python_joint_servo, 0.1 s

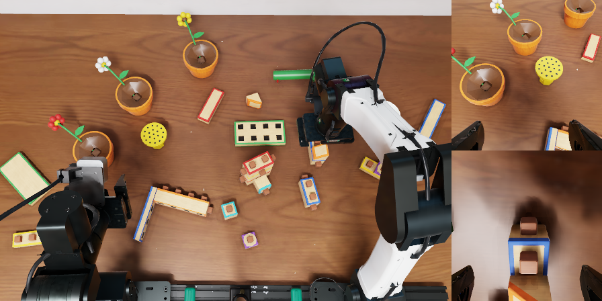R joints 11 112 78 -54 0 6, 359 -189 57, 3 1 -100, 8 -100 -1, 74. L joints 1 26 37 -47 2 0, 209 253 223, 81 1 -58, 1 -100 0, 58. Camera 24 31 901, 34 0 -94, 0 -100 0
right.servo_j([0.198, 1.956, 1.357, -0.941, -0.002, 0.100])
right.gripper.move(0.074)
left.servo_j([0.025, 0.450, 0.639, -0.821, 0.036, 0.004])
left.gripper.move(0.058)

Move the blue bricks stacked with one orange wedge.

right.servo_j([0.201, 1.982, 1.284, -0.879, 0.001, 0.102])
right.gripper.move(0.075)
left.servo_j([0.040, 0.435, 0.642, -0.827, 0.044, 0.010])
left.gripper.move(0.059)
